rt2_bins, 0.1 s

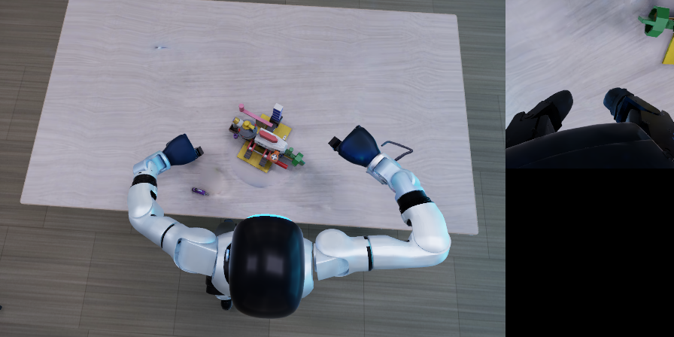R 280 -229 189, 22 -12 -97, 45 89 -1, 32, tips -18 69 128, -17 109 126, -51 51 54. L 299 253 36, 31 12 -94, 31 -95 -2, 25, tips 2 66 126, 3 98 131, 43 43 56. Camera 31 27 996, 23 1 -97, 3 -100 0

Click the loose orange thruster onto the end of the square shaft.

0 128 128 128 128 128 128 153 128 128 128 128 128 128 128 128 128 125 116 137 119 128 126 255 128 128 128 128 128 128 128 128 128
